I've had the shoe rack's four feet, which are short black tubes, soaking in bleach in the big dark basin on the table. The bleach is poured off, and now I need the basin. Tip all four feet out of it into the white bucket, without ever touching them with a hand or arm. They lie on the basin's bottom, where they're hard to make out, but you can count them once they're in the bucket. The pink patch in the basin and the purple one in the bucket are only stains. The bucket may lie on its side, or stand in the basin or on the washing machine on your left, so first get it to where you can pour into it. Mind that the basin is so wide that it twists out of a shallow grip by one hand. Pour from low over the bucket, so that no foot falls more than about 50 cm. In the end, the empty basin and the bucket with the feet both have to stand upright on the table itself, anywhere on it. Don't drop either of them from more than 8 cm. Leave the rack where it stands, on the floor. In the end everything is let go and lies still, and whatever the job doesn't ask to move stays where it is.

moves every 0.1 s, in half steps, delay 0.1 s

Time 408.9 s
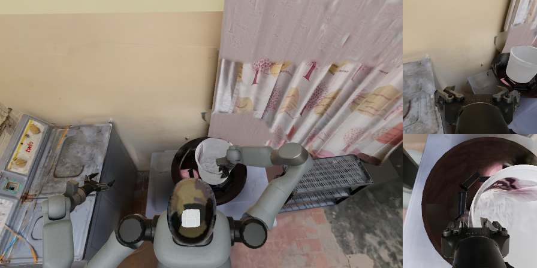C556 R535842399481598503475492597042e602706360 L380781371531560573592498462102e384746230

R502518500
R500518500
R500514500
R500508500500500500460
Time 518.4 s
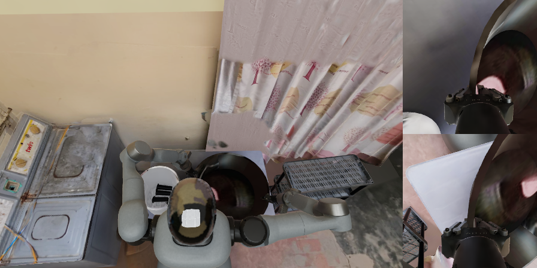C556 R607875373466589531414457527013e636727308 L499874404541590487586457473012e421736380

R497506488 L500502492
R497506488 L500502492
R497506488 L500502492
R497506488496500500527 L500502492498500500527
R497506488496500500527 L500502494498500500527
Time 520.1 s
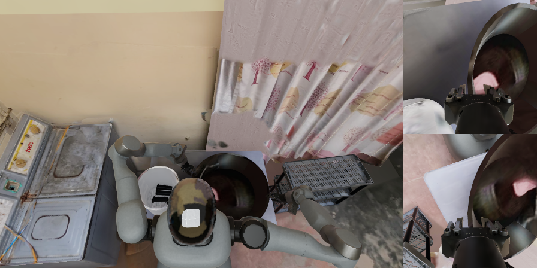C556 R615853369466589529414458528046e635733275 L491852406540591488586458472046e411719376

R512424499e499444484 L490422502516498499500e477418477
R503464488 L496454494508500500500
R497496488 L498484496
R494506490
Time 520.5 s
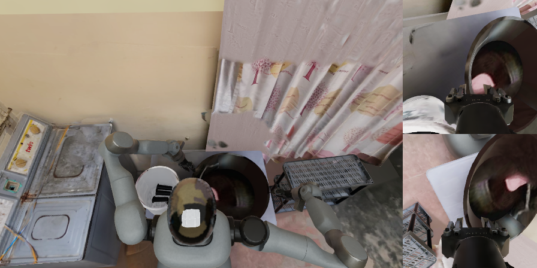C556 R617843370466589530414458528046e634729270 L490843406541591494586460470046e407709374

R496504494
R498504494
R498504494
R498504494
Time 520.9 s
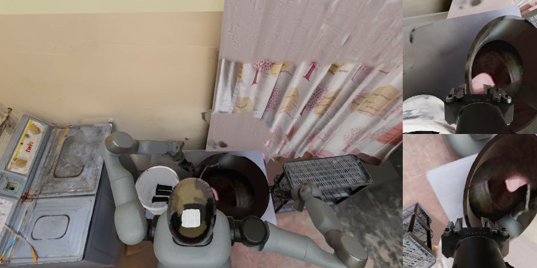C556 R617843370466589530414458527046e634729270 L490843406540591494586460470046e407709374

R498504492
R498506492
R498504494
R498504494
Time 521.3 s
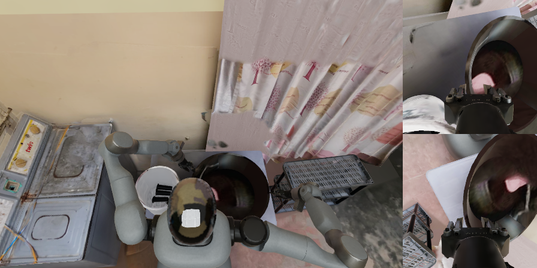C556 R617843369466589530414458528046e634729270 L490843406541591494586460470046e407708373

R498504494
R498504494
R500504494
R500502496
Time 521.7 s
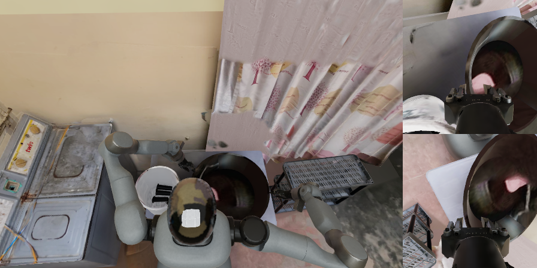C556 R616843369466589530414458528046e634729270 L490843406541591494586460470046e407708373

hold
hold
hold
hold
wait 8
done
